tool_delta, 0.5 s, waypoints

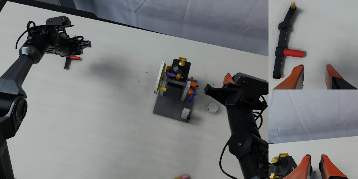R 266 629 325, 10 38 92, 95 22 -20, 14. L -215 805 534, 20 91 36, 97 -22 2, 29. Camera 895, 0 91 42, 100 0 0

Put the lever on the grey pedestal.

R500500500500500500499 L523445525516502524501
